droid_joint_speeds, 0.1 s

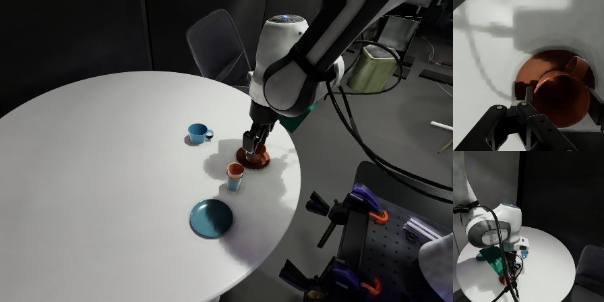R joints -18 23 2 -137 -1 160 -7, 480 -132 40, 0 1 -100, 13 99 1, 59. Camera 344 403 537, 28 -67 -69, -88 -46 9

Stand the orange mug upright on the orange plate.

[0.00, -0.01, 0.00, -0.01, 0.00, 0.00, 0.00, 0.78]
